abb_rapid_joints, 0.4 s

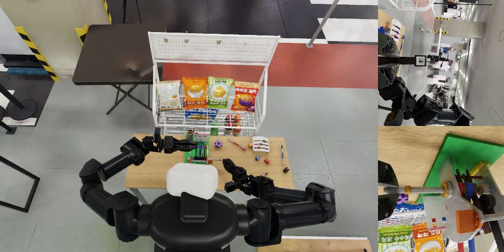R joints 135 -101 -77 -126 10 23 -26, 388 -202 76, 77 47 -43, 50 -3 87, 11. L joints -51 51 -80 -94 66 -14 -49, 406 -20 250, -4 -100 0, -99 4 11, 12. Camera -112 20 1347, 50 -1 -86, 0 -100 1
T_ROB_R: MoveAbsJ [134.8,-100.7,-77.2,-126.1,9.8,22.5,-25.6], vmax, fine, tool0;
T_ROB_R: g_MoveTo 11.0;
T_ROB_L: MoveAbsJ [-50.8,51.0,-79.5,-93.5,66.0,-14.0,-48.9], vmax, fine, tool0;
T_ROB_L: g_MoveTo 12.5;

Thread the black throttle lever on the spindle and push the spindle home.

T_ROB_R: g_MoveTo 0.0;
T_ROB_L: MoveAbsJ [-50.7,50.2,-79.5,-92.1,66.6,-14.1,-50.2], vmax, fine, tool0;
T_ROB_L: g_MoveTo 0.0;
